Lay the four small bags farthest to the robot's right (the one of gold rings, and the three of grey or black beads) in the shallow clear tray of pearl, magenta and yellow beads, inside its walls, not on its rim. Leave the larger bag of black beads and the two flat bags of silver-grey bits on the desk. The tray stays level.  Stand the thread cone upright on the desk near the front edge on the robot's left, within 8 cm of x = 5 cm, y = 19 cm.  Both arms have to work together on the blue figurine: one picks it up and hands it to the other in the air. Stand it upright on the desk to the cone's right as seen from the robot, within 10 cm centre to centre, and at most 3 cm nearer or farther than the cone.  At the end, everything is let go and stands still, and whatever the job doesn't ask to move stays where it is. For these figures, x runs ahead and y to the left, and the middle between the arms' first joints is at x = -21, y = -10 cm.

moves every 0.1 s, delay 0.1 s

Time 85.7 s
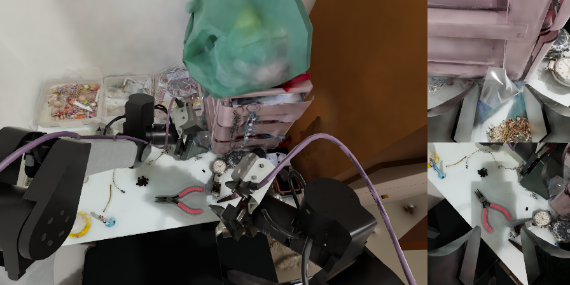C562 R509605277424537553558501582052 L505638325596522519520498402057

hold
L500500500500500499460
L500500500500500499460
L500500499499500500468
L499500499499500500477
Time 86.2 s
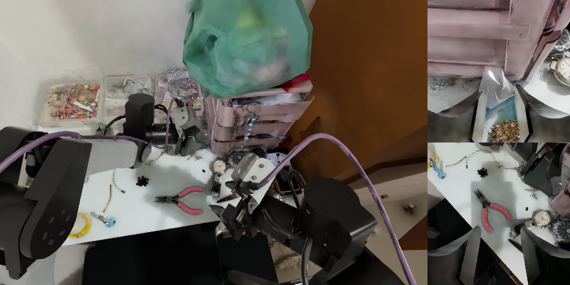C562 R509605277424537553558501582052 L505638326596522519520499402034

L499500498499500500477
L499500498499500500477
L499491499
L499482499
L500473499
L499465499
L500466499
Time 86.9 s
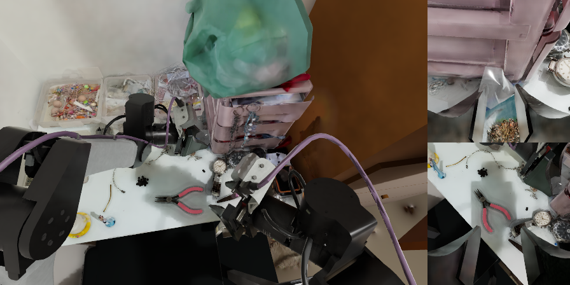C562 R509605277424537553558501582052 L505638325596522519520497402034

L500468501
L500473503503500499490
L500477503503500499490
L500476503504500499490
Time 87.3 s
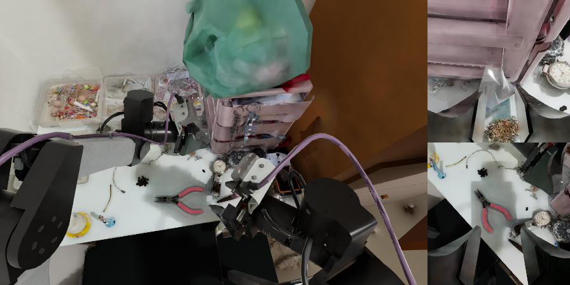C562 R509605277424537553558501582052 L505635325596523518520495402034

L501476503504500499490
L501478503504500499490
L500484503503500499490
L500494501
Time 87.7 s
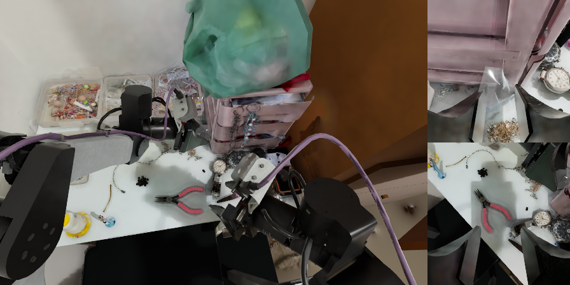C562 R509605277424537553558501582052 L505630326596522519520498402034

hold
L499503499
L500503499
L500503499
L500503499
L500503499
L500503499
L500503499
L500503499
L500503499
L500503499
L500502499
L500502499
L500503499
L500502499
L500502499
L490498499500494501490
L481493498500488502490
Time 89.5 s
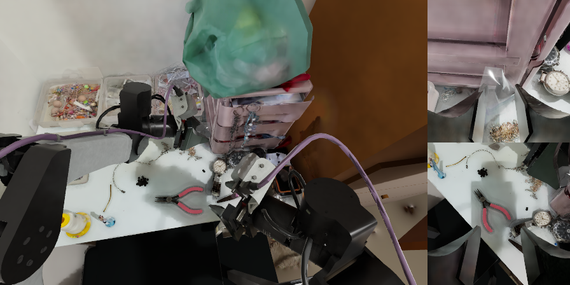C562 R509605277424537554558501582052 L505629326596522519520498402034

L470486498500480502490
L463471505504475502490
L456464512506471502490
L454466513506470503490
